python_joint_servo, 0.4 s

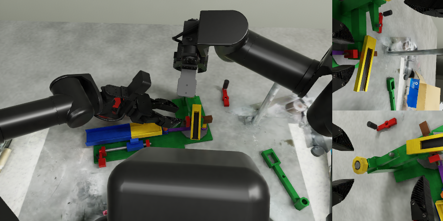R joints -91 -21 84 -78 37 -25 78, 608 -37 209, 50 -5 -86, 10 99 0, 51. L joints -77 52 -95 -103 61 13 -24, 474 6 124, 18 -83 -52, -98 -21 0, 39. Camera -20 18 833, 59 2 -81, 4 -100 0
right.servo_j([-1.582, -0.369, 1.467, -1.359, 0.640, -0.445, 1.363])
right.gripper.move(0.051)
left.servo_j([-1.348, 0.914, -1.662, -1.797, 1.070, 0.228, -0.418])
left.gripper.move(0.039)

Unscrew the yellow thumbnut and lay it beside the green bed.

right.servo_j([-1.566, -0.355, 1.478, -1.331, 0.652, -0.438, 1.346])
right.gripper.move(0.052)
left.gripper.move(0.040)
